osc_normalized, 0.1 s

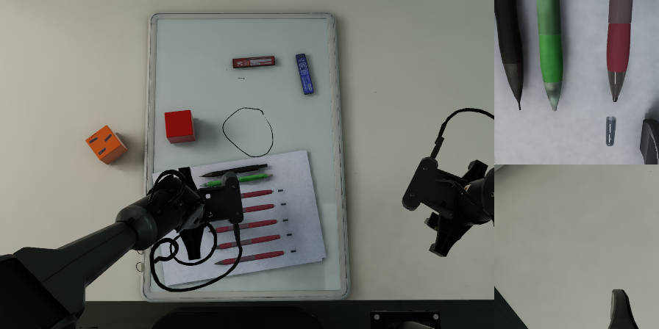R 217 -352 125, 0 -1 -100, 85 -53 1, 39. L 233 70 33, 0 1 -100, -100 -10 0, 4. Camera 164 -17 865, 19 -2 -98, -4 -100 1

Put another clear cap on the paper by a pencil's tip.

[0.000, 0.000, 0.000, 0.000, 0.000, 0.000, 0.19, 0.000, 0.000, 0.000, 0.000, 0.000, 0.000, 0.67]
